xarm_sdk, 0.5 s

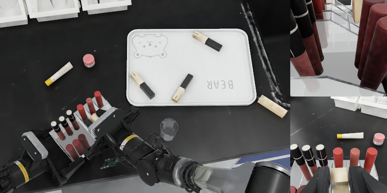R 334 74 132, 74 54 -40, 59 -81 1, 19. L 312 167 27, 47 -78 -41, -85 -52 1, 93. Camera 0 8 968, 41 -7 -91, -17 -99 0
right.set_servo_cartesian([333.7, 73.5, 131.8, 178.6, -66.3, 37.5])
right.set_gripper_position(163)
left.set_servo_cartesian([312.2, 167.0, 26.7, 178.9, -65.6, -57.4])
left.set_gripper_position(806)

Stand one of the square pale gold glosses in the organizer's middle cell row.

right.set_servo_cartesian([344.5, 79.6, 158.9, 188.0, -72.8, 25.8])
right.set_gripper_position(49)
left.set_servo_cartesian([312.3, 166.9, 26.9, 178.9, -65.6, -57.4])
left.set_gripper_position(717)
